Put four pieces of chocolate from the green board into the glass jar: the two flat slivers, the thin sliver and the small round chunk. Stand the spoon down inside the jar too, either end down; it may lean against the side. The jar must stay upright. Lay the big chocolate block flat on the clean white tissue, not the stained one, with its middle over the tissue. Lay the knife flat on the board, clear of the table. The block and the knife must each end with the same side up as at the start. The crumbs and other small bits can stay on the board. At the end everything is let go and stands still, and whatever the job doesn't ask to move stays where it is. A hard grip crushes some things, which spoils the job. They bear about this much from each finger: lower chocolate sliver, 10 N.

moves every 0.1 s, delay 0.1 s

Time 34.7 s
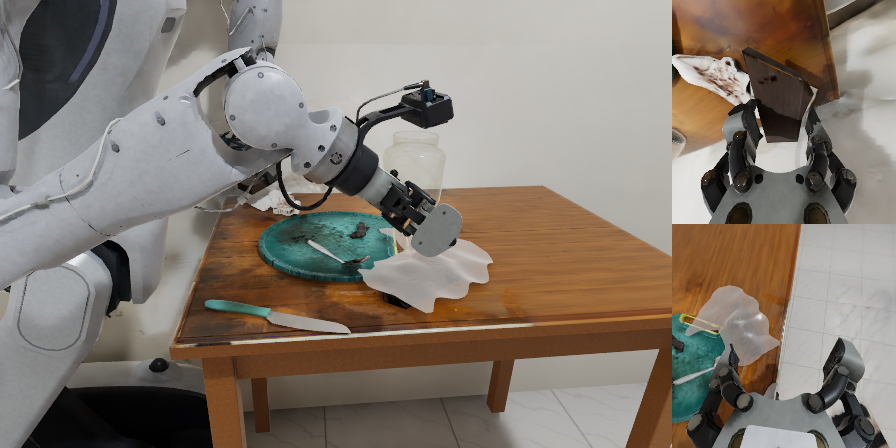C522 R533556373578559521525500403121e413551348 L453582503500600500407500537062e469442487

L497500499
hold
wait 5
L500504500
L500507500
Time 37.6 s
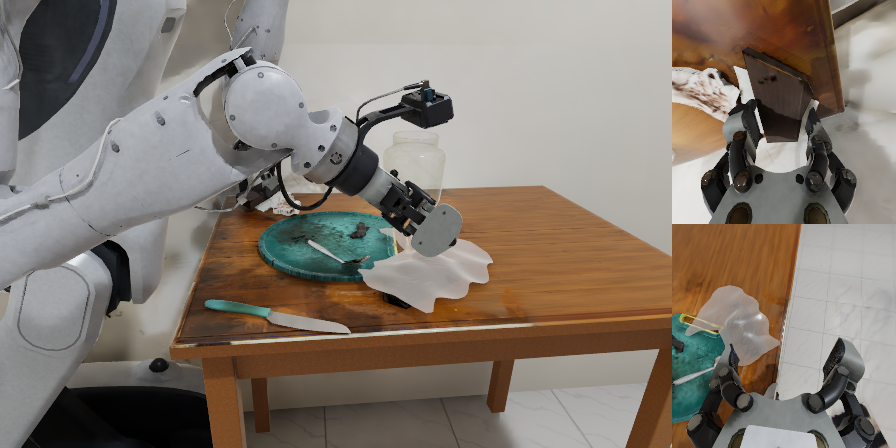C522 R533556373578559521525500403121e413551348 L452591503499600500407500537062e473451489

hold
L500500500500500500515
L500500500500500500515
L500500500500500500513
hold
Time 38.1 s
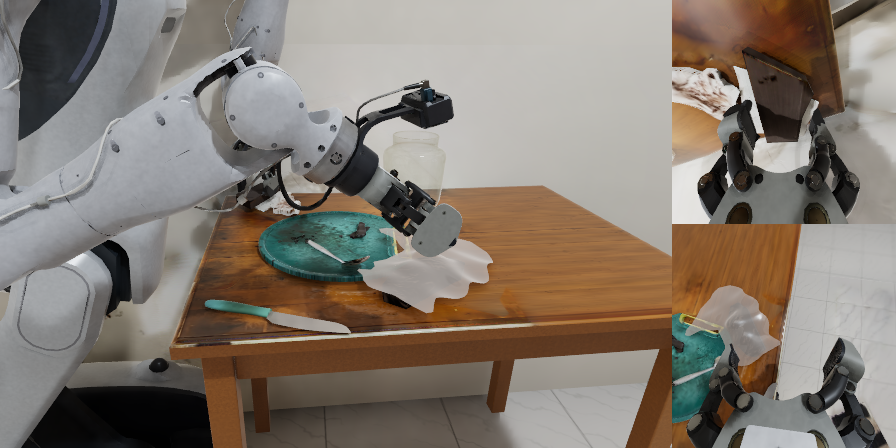C522 R533556373578559521525500403121e413551348 L452591503499600500407500537074e472451489

hold
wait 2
L500485500
L500469500
L510462495
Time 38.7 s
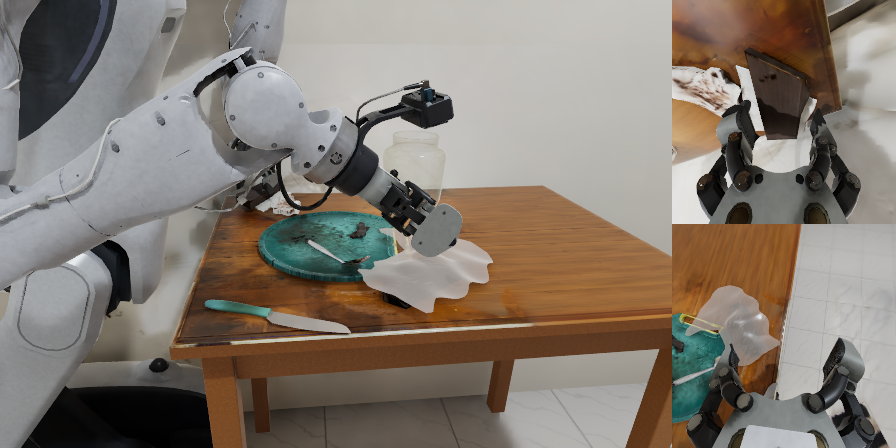C522 R533556373578559521525500403121e413551348 L452587502499600499407499537075e471448488

L519463489500499499500
L535476475500498499500
L546489465500497499500
L554497459499498498500
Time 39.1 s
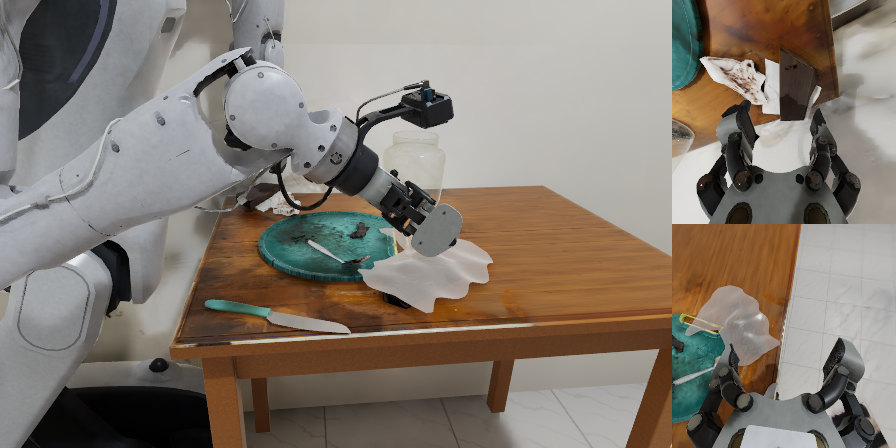C522 R533556373578559521525500403121e413551348 L460576497498600501406498533075e464434483

L552499459499497498500
L551501460499497498500
L551503460500497499500
L550506461500497499500
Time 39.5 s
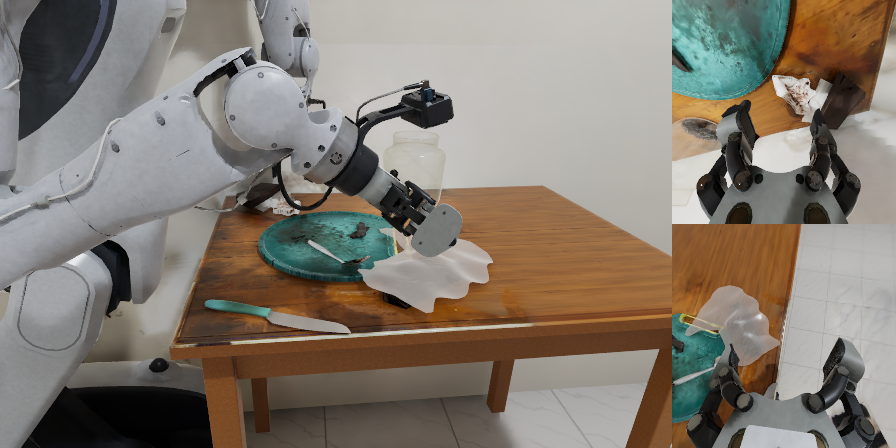C522 R533556373578559521525500403121e413551348 L480576481499600500404499528075e464435477

L550507460499498499500e512519498
L548510461499497499500e514524501
L549511459499496499500
L547513459499497500500
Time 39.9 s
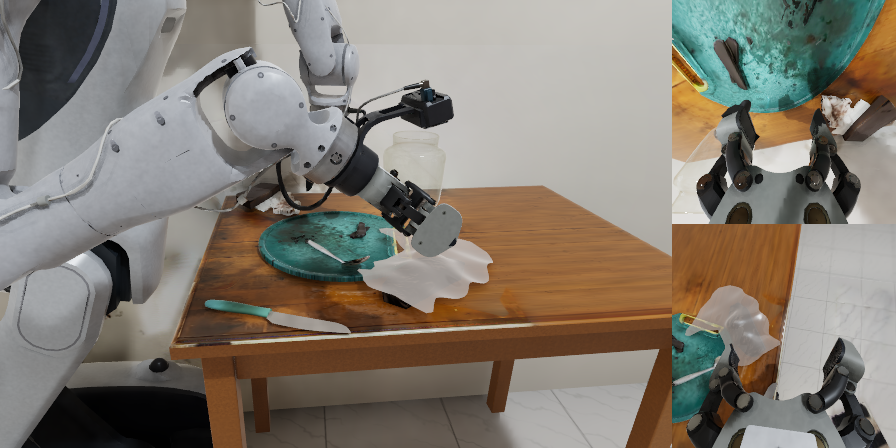C522 R533556373578559521525500403121e413551348 L500579466499600500403499523075e469443475

L548513460499497499500e514537494
L529508476e509524500
L509503489
hold
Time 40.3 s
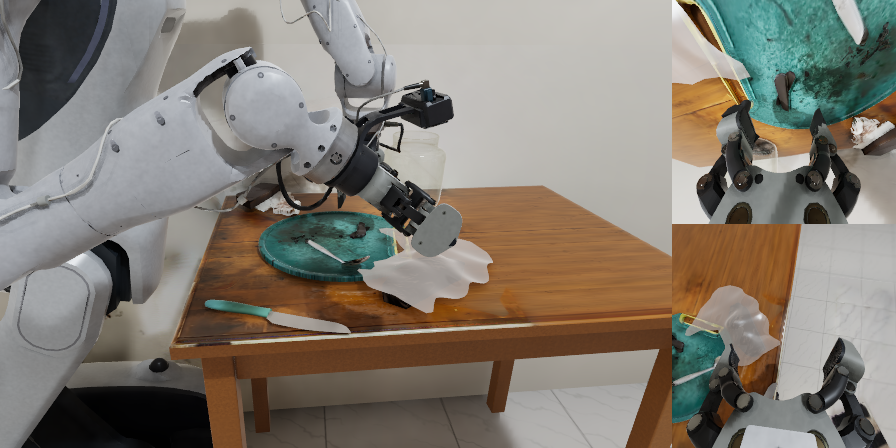C522 R533556373578559521525500403121e413551348 L514583454500600500402500520075e473453472

hold
hold
L500506500500500501460
L500511500500500501460
L500515501500500500467
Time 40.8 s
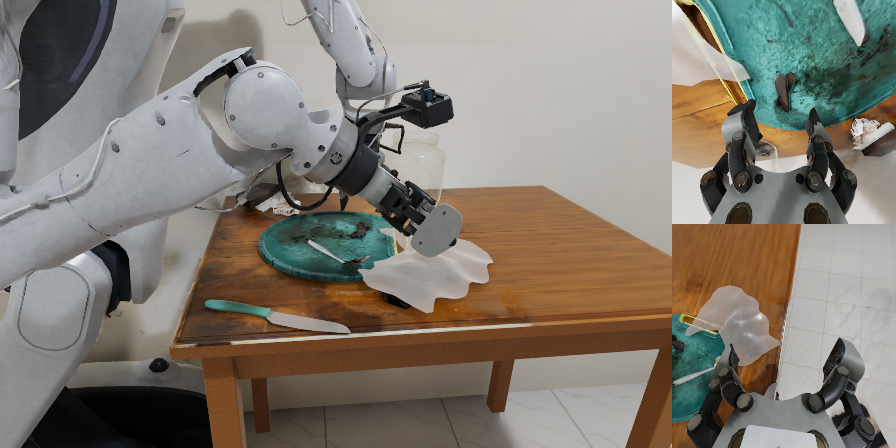C522 R533556373578559521525500403121e413551348 L514585454499600499402499519045e474456473

L500515501500500500486e505515511
L500517501501500500495e506517513
L499517499
L499513498
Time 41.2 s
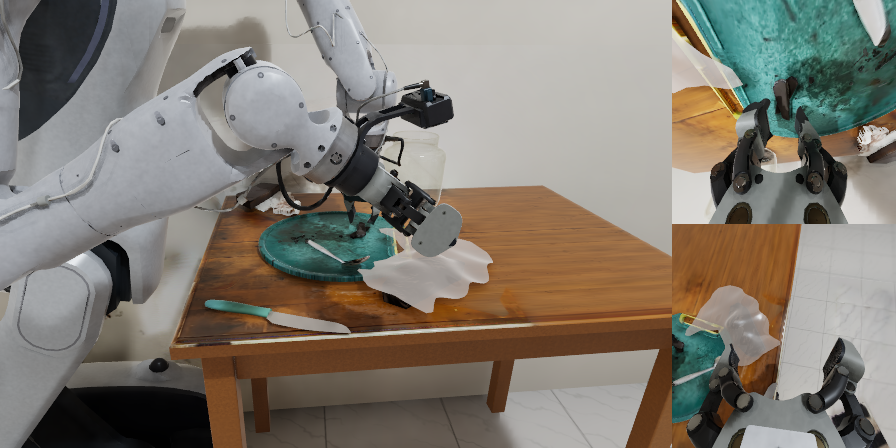C522 R533556373578559521525500403121e413551348 L514590455499600500402499519031e475460475

L500509500
L501504500
Le501502505
Le501501505
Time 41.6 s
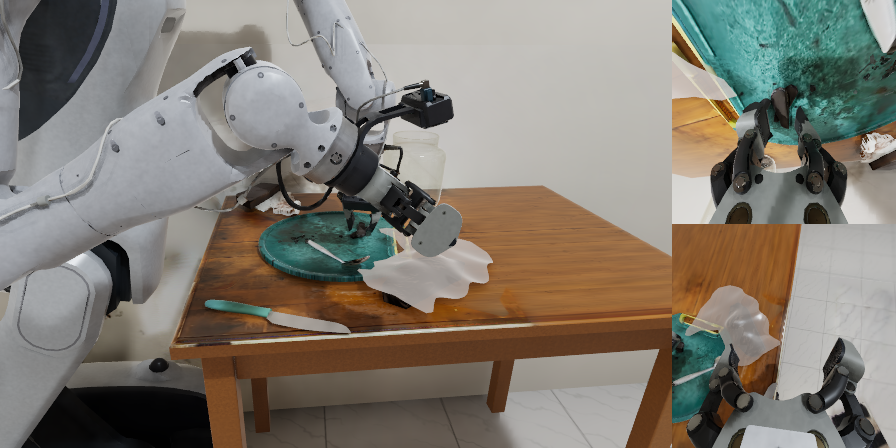C522 R533556373578559521525500403121e413551348 L514593455499600500402499519031e476464475

hold
hold
hold
hold
L500500500500501500480
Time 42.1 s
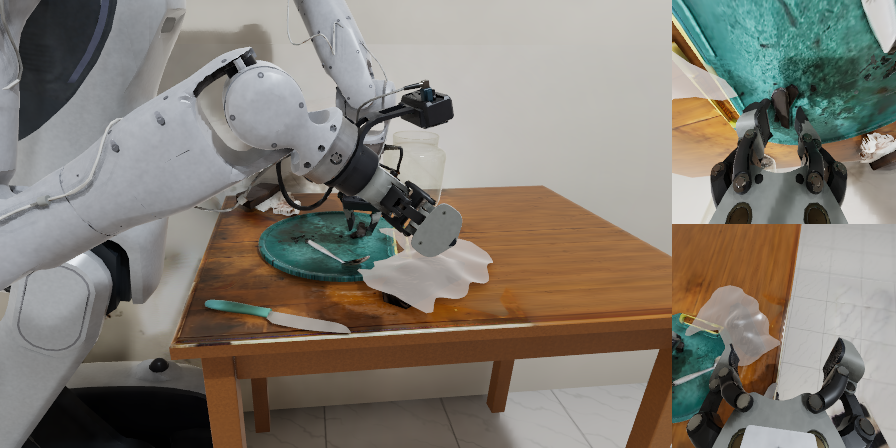C522 R533556373578559521525500403121e413551348 L514593454499600500402499519031e476464476

L500500500500501500480
L500500500499500500487
hold
hold
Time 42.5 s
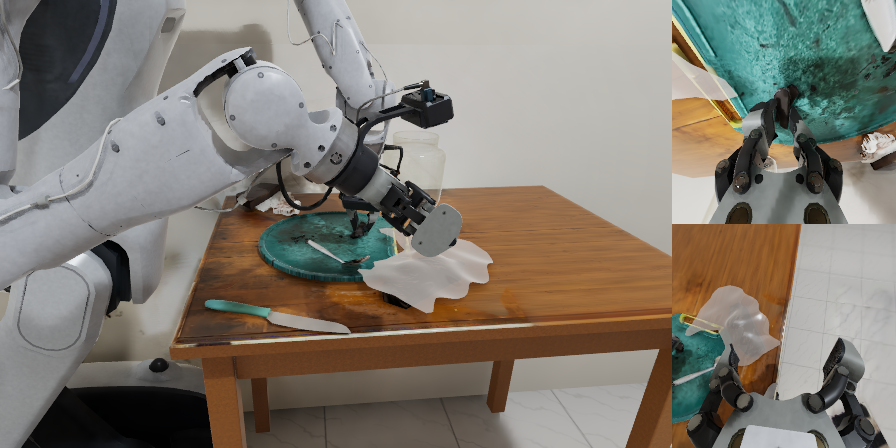C522 R533556373578559521525500403121e413551348 L514593455499600500402500520015e476462477

hold
L499483500500500500506
L500466500
L504449501500504499500
L505443503500508499500
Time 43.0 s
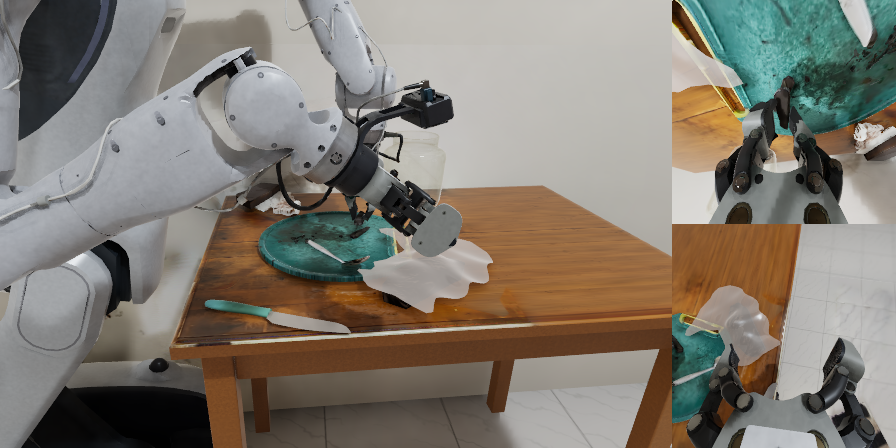C522 R533556373578559521525500403121e413551348 L513585455499600500402499521015e474456478

L506439504500510499500
L507437504500510499500
L507436504499511499500
L507436504499511499500
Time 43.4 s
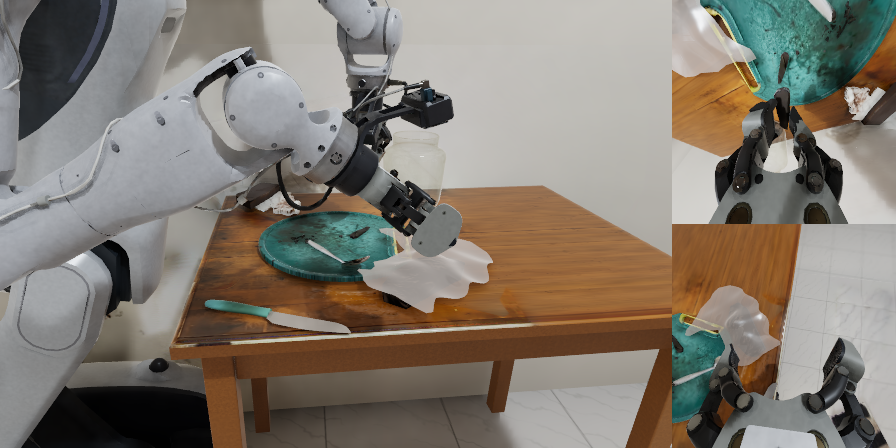C522 R533556373578559521525500403121e413551348 L515561457498600500406498535015e468440481

L504461502500506499500
L503486499
hold
hold
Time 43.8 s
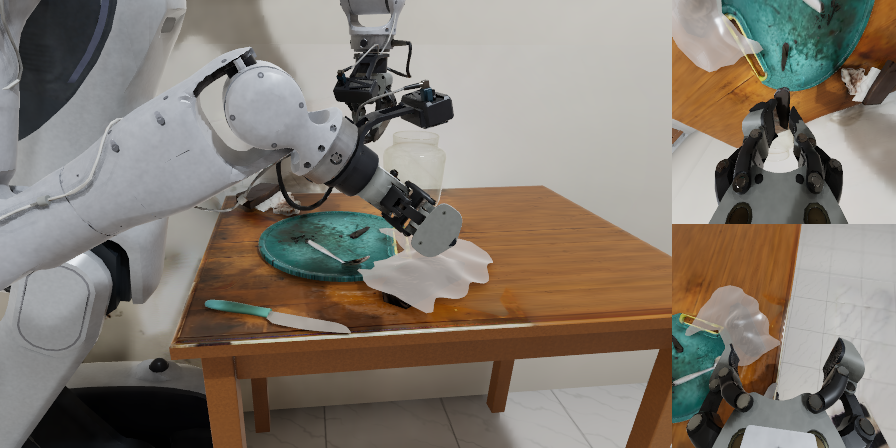C522 R533556373578559521525500403121e413551348 L516548457500600500409499542015e463433484

hold
L502500501e500501501
L509501505498500499500e502502501
L519502511497500497500e503505501
L528502520498499497500e505508501
L533501525497500497500e507510500
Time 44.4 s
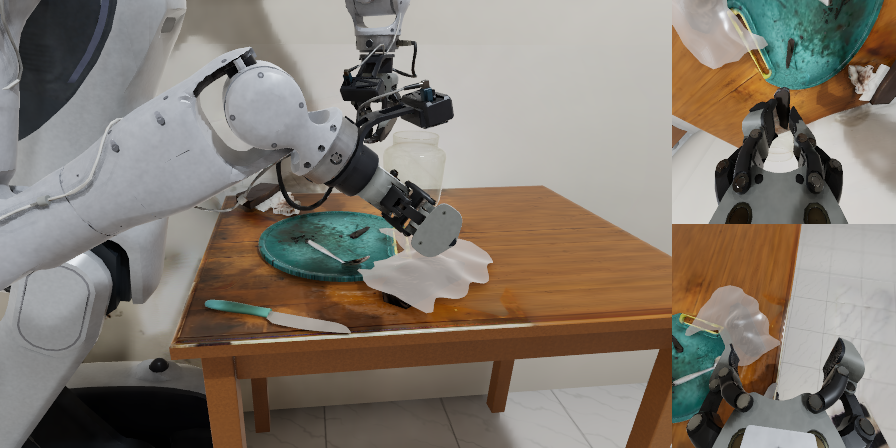C522 R533556373578559521525500403121e413551348 L521548460501600497409502542015e464434484

L535500531498501497500e508511500
L533498537499502497500e508512500
L530497539500504498500e508513500
L526494542502505499500e508513500
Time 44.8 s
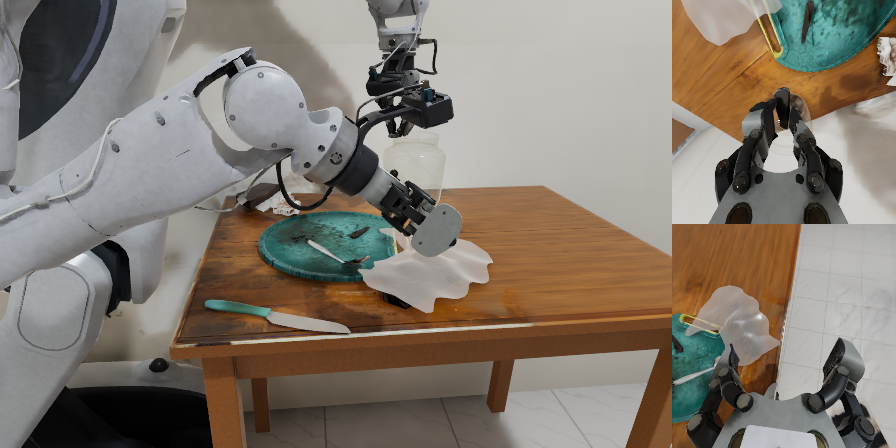C522 R533556373578559521525500403121e413551348 L534548472504600493411507545015e467439484

L521493541503505500500e507513500
L515491539503505501500e506512500
L510491535504504502500e506511500
L507491530504504503500e505510500
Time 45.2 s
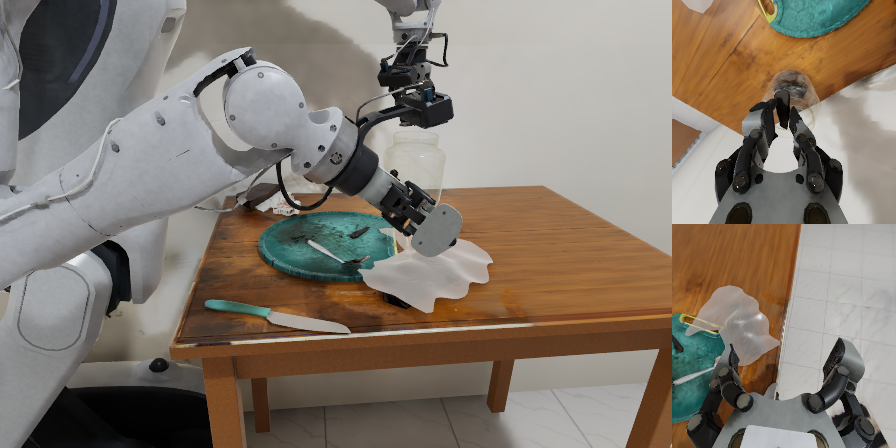C522 R533556373578559521525500403121e413551348 L540545487503600496415504552015e469443484

L504493522503503502500e504508499
L503496514503502501500e502504499
L501498506e501502500
hold
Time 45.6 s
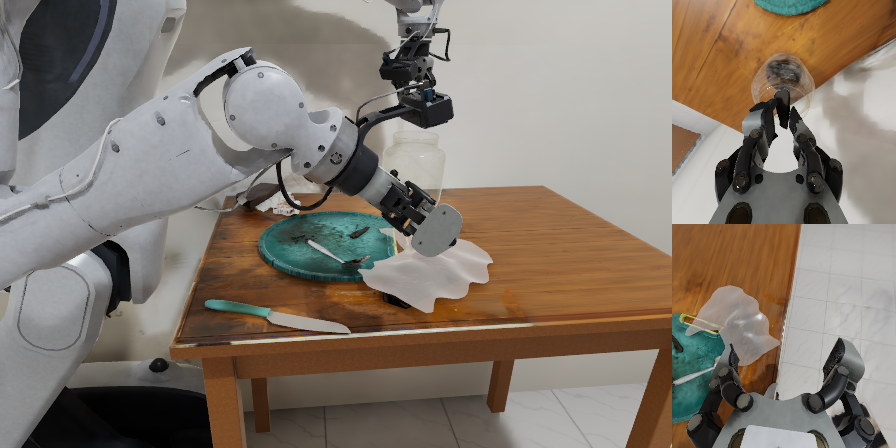C522 R533556373578559521525500403121e413551348 L542542494500600500417500555015e471446484

hold
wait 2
L509506512
L517512524
L513530523
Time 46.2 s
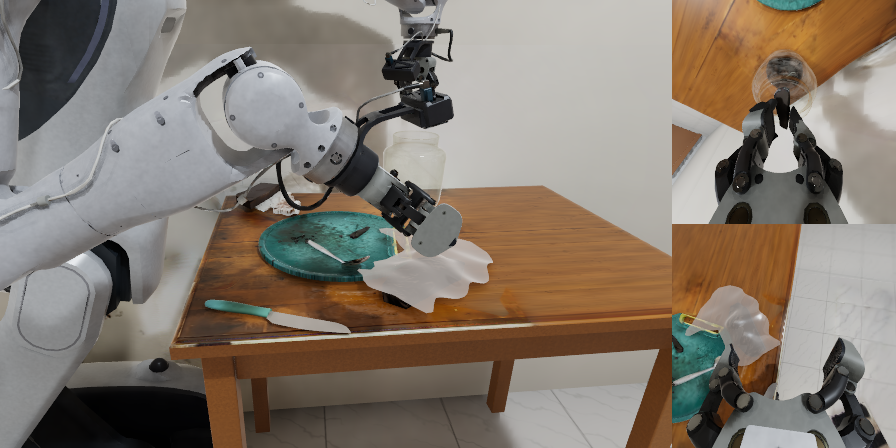C522 R533556373578559521525500403121e413551348 L544543497499600500417500556015e472450485

L507544512
L500551503
L499551500
L499540499
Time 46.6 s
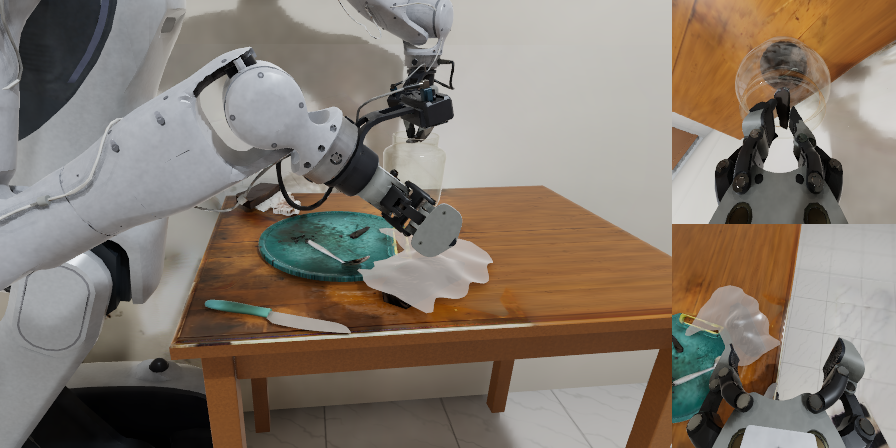C522 R533556373578559521525500403121e413551348 L547560501500600501417499556015e476463488

L499529500
L501513501
L500505500
hold
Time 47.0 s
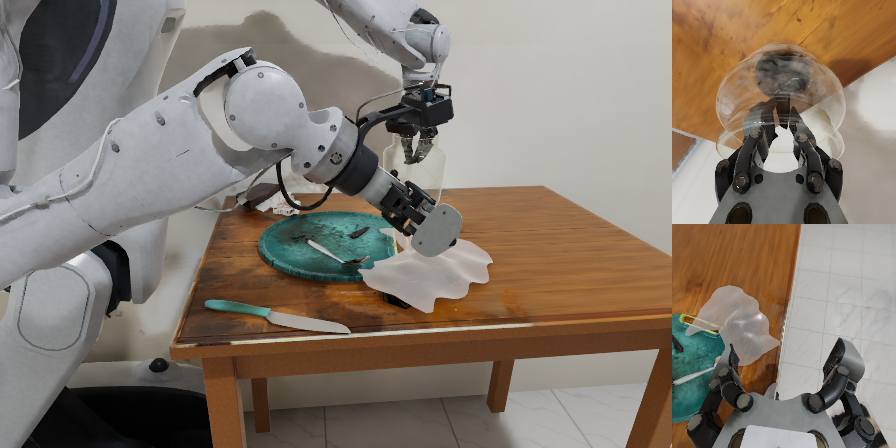C522 R533556373578559521525500403121e413551348 L546569501499600501417499556015e477472489

hold
hold
L501499500499500500514
L501499500499500500509
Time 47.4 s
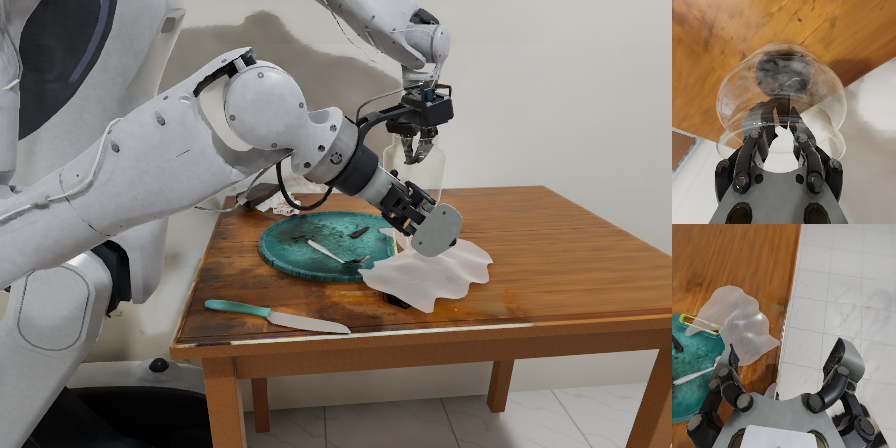C522 R533556373578559521525500403121e413551348 L547569501499600500417499556017e477472489

L500500501500500500505
hold
hold
hold
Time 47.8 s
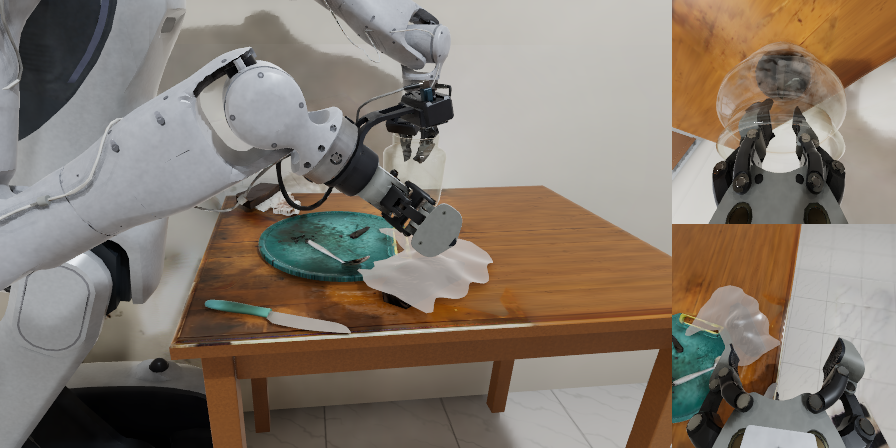C522 R533556373578559521525500403121e413551348 L547569501499600500417499555024e477470489

L501475500
L501451500
L500437496
L495440492
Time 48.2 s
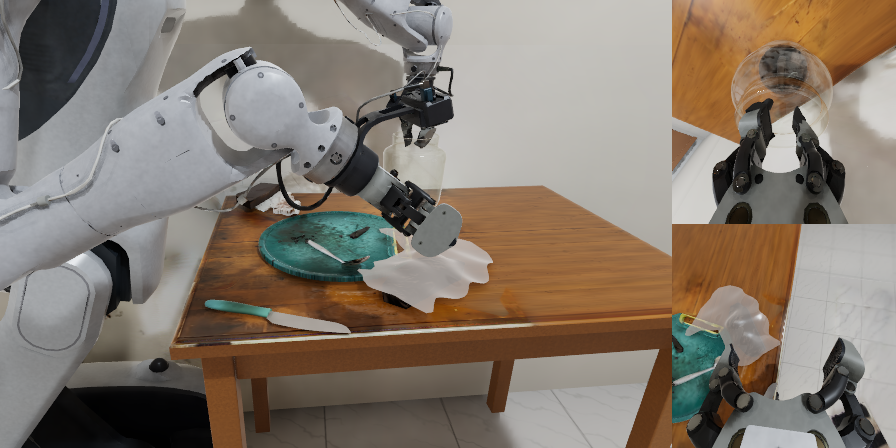C522 R533556373578559521525500403121e413551348 L546558501499600500417499556024e475463488

L482463474
L473484459
L464505448
L465512450e486475470
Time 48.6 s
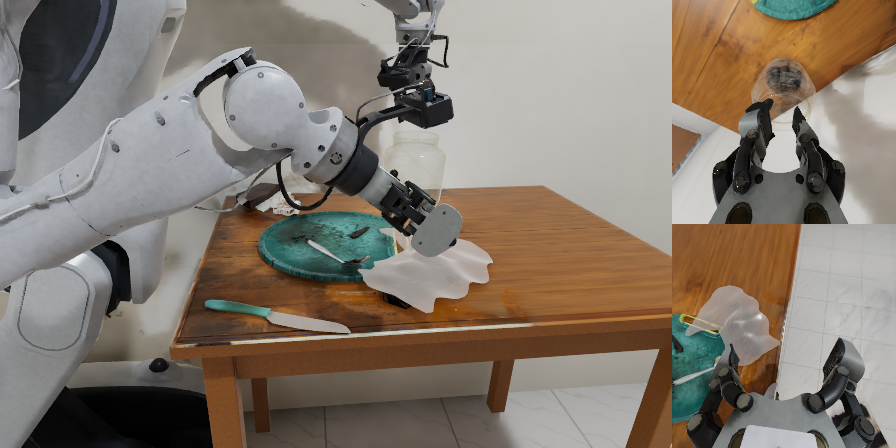C522 R533556373578559521525500403121e413551348 L539546490500600500417500555024e470445482

L466524454e491487473
L469532459
L471540463
L473544465
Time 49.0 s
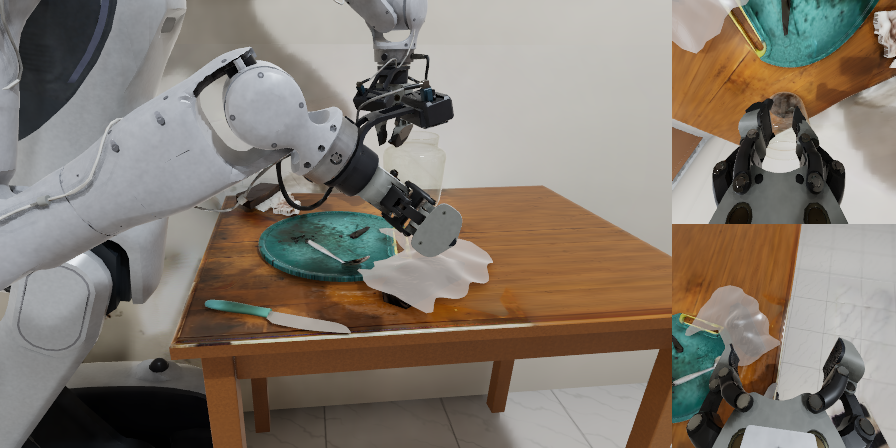C522 R533556373578559521525500403121e413551348 L528556472501600500417501555024e468441473

L473547467e509518497
L473548466e511521502
L472547463
L472547464
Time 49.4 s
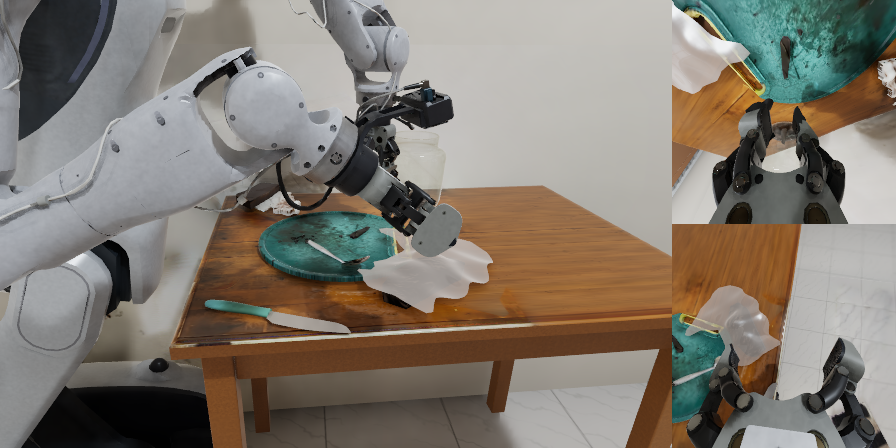C522 R533556373578559521525500403121e413551348 L519574459501600500417500555024e470447470

L481529479e507519499
L492511492e504508506
hold
hold
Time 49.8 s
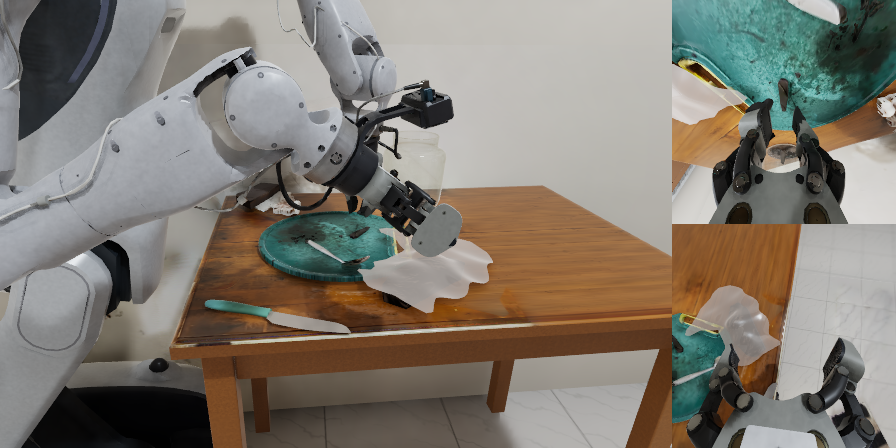C522 R533556373578559521525500403121e413551348 L513583452499600500417500556024e473454468

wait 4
L500510501500499500500
L499521503500498500500
L498525503
L498522502e507521516
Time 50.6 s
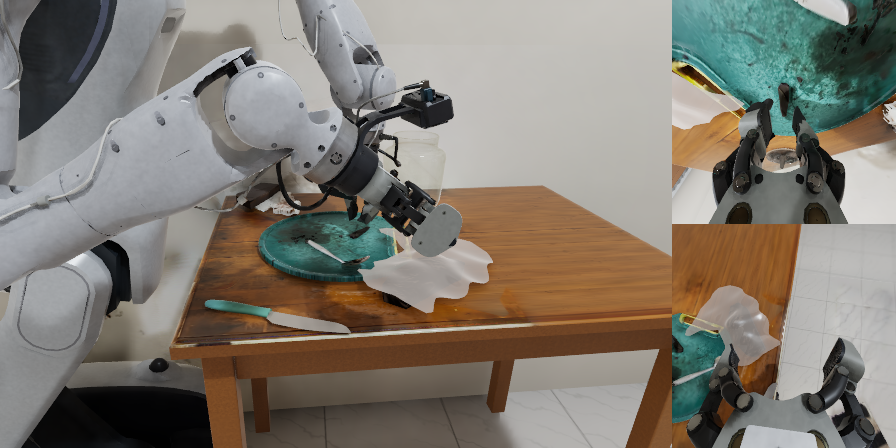C522 R533556373578559521525500403121e413551348 L513588452499600500416500554024e474458469

L500515500e506516518
L499509498
L499504498
hold
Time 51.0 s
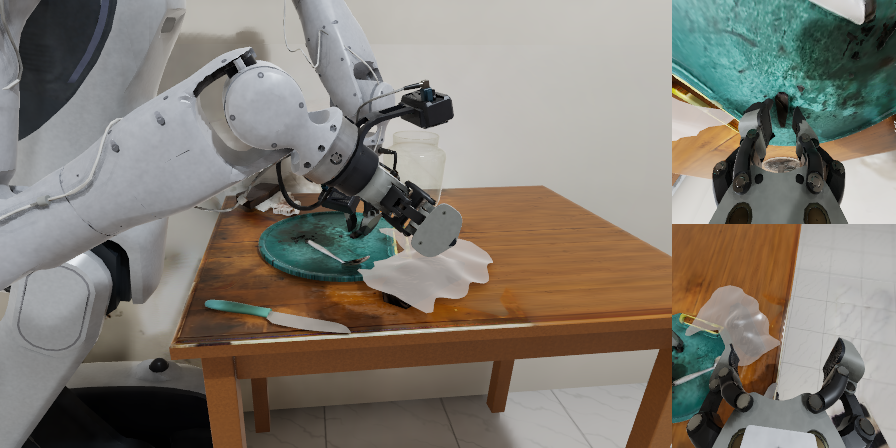C522 R533556373578559521525500403121e413551348 L513594452499600500416499554024e476463473

hold
hold
L500500500500499500488
L500500500500499500488
L500500500500500500492
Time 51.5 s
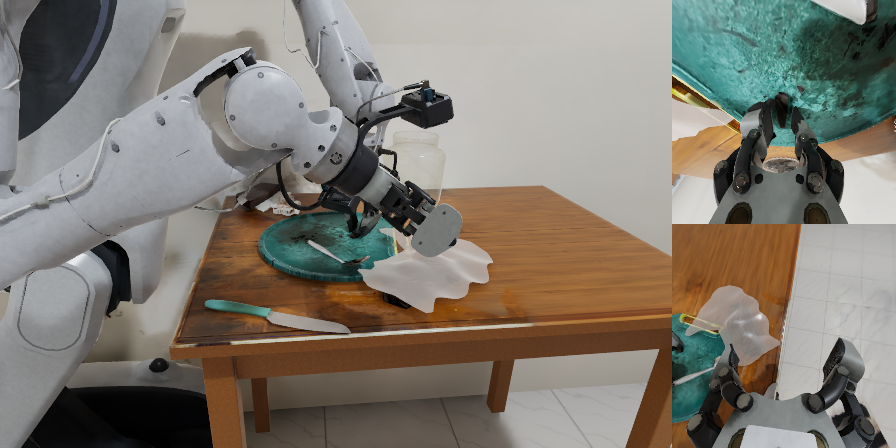C522 R533556373578559521525500403121e413551348 L513594452499600500416500554014e476463473

hold
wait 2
L500483500
L500466500
L506449504
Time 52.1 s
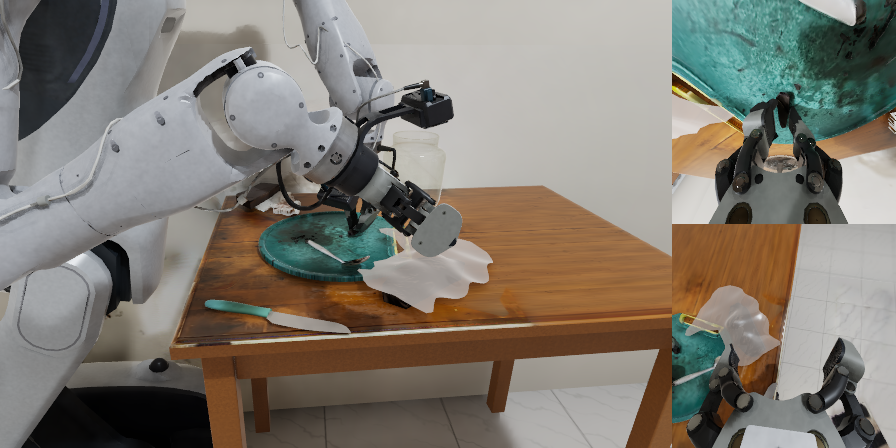C522 R533556373578559521525500403121e413551348 L512590453499600500416499554014e475460474

L508442508e487457515
L511438511e484457517
L511437510
L511437511
